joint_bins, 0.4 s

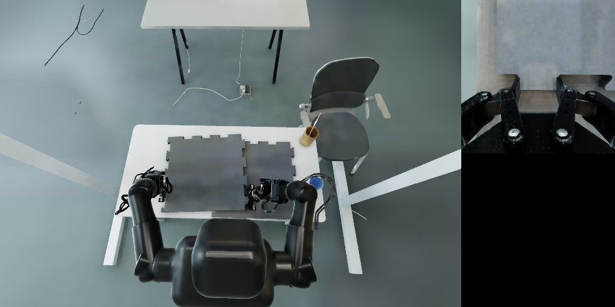R joints 87 -10 -46 79 73 -11 -17, 298 -102 47, -3 26 -97, 100 7 -1, 49. L joints -82 18 69 -63 -72 9 23, 331 389 21, -1 18 -98, 100 6 0, 48. Camera 72 -31 1303, 38 3 -93, 3 -100 -1

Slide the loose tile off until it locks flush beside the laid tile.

121 142 141 123 138 124 137 18 140 137 136 155 138 107 141 12
